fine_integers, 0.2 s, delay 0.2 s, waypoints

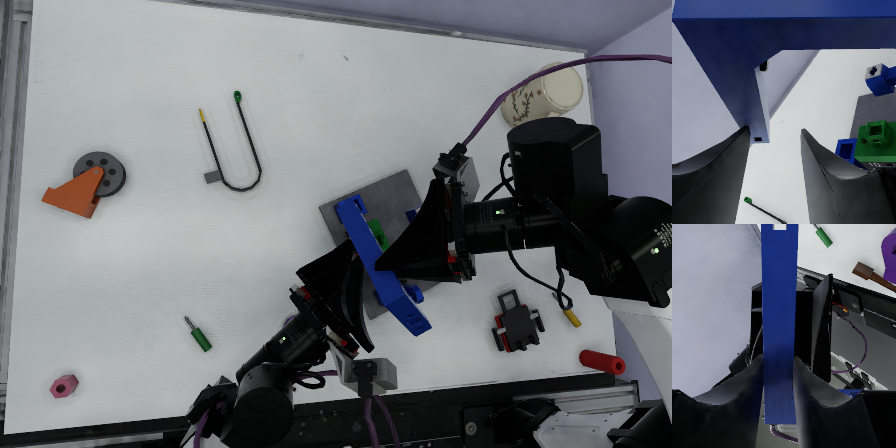R 301 30 268, -7 77 -63, -42 -60 -68, 20. L 310 59 216, 67 -72 16, -46 -57 -68, 37. Camera 297 199 700, 12 -23 -97, -2 -97 23
30130,3021,26811,-22311,4500,3041,2010,30998,5879,21606,14117,-14249,23550,3748

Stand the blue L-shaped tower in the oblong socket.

29892,3137,26703,-22367,4388,3016,0,31498,5590,23938,13698,-13800,24214,3754
